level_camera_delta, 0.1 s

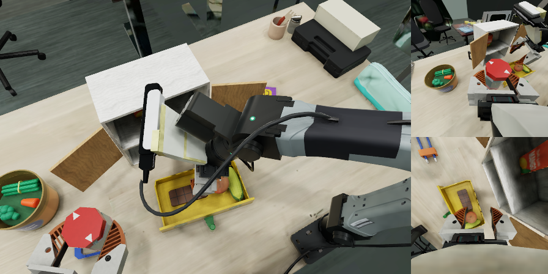R -18 551 220, -36 92 15, 1 -15 99, 77. L -204 494 65, 11 32 94, 99 0 -12, 63. Camera 659, 0 89 46, 100 0 0

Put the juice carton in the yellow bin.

R447459531529541535501 L500500500500500500485
